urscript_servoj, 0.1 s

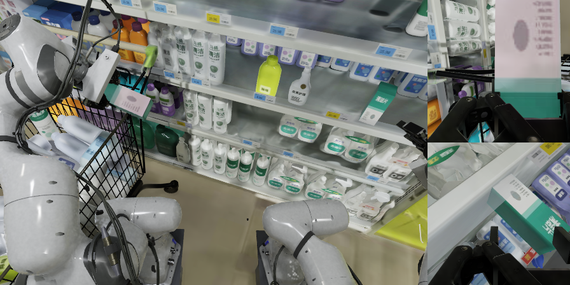R joints 7 -78 -69 -144 -10 134 -15, 291 -619 424, 90 21 -37, 13 69 71, 66. L joints 2 -55 17 -130 -8 94 -51, 302 330 553, 37 -28 -88, -80 37 -46, 58. Camera -311 16 1141, 60 1 -80, 2 -100 0
servoj([0.1195, -1.3566, -1.2124, -2.5134, -0.1740, 2.3475, -0.2607]) # right
rq_move(65) # right
servoj([0.0357, -0.9624, 0.2960, -2.2612, -0.1318, 1.6367, -0.8960]) # left
rq_move(89) # left

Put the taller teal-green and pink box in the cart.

rq_move(64) # right
servoj([0.0382, -0.8501, 0.4185, -2.1781, -0.1107, 1.5620, -0.8603]) # left
rq_move(205) # left
